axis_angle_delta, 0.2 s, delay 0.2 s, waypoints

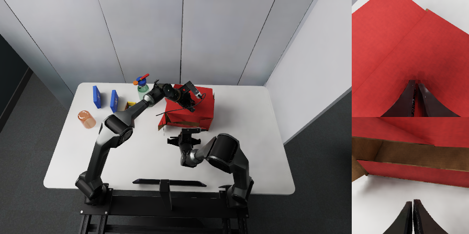R 293 -68 55, 82 11 -57, 5 -99 -11, 0. L 419 -117 156, 23 -61 -75, -85 -51 15, 0. Camera -158 -40 978, 51 1 -86, 2 -100 0

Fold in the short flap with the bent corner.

right position: -0.5 5.4 -0.4; rotation: -0.48 0.03 0.88 0.8
left position: -0.1 0.0 -0.3; rotation: 0.13 0.97 0.20 0.5
